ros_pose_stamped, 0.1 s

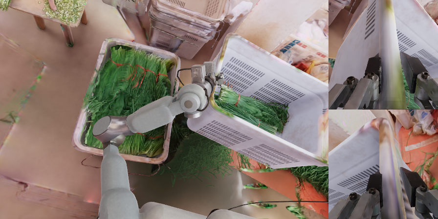R 680 -631 675, 85 19 -48, -14 -81 -57, 25. L 641 -14 700, 79 -44 -44, -7 -77 64, 25. Camera 82 265 1411, 41 -12 -91, 24 -94 23
right_pose: {position: {x: 0.6803, y: -0.6313, z: 0.6750}, orientation: {x: -0.837, y: 0.204, z: -0.454, w: 0.227}}
right_gripper: {position: 0.0249}
left_pose: {position: {x: 0.6413, y: -0.0138, z: 0.7001}, orientation: {x: 0.839, y: 0.119, z: 0.423, w: 0.320}}
left_gripper: {position: 0.0247}

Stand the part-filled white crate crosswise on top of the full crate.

right_pose: {position: {x: 0.6957, y: -0.5952, z: 0.7396}, orientation: {x: -0.822, y: 0.188, z: -0.479, w: 0.244}}
right_gripper: {position: 0.0000}
left_pose: {position: {x: 0.6440, y: 0.0071, z: 0.7461}, orientation: {x: 0.830, y: 0.115, z: 0.437, w: 0.327}}
left_gripper: {position: 0.0000}
